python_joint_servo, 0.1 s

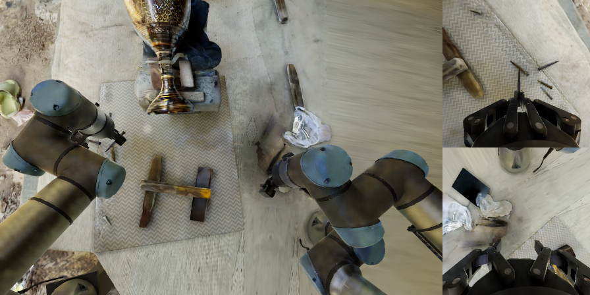R joints 110 -111 128 -108 -91 -19, 261 -242 182, 0 0 -100, -64 77 0, 80. L joints 51 -74 105 -123 -91 12, 514 229 108, 1 -2 -100, 76 65 0, 9. Camera 267 -7 820, 18 -15 -97, -22 -97 11
right.servo_j([1.913, -1.935, 2.232, -1.882, -1.582, -0.340])
right.gripper.move(0.080)
left.servo_j([0.898, -1.299, 1.840, -2.143, -1.590, 0.201])
left.gripper.move(0.009)

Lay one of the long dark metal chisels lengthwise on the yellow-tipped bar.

left.servo_j([0.868, -1.331, 1.875, -2.145, -1.592, 0.263])
left.gripper.move(0.000)
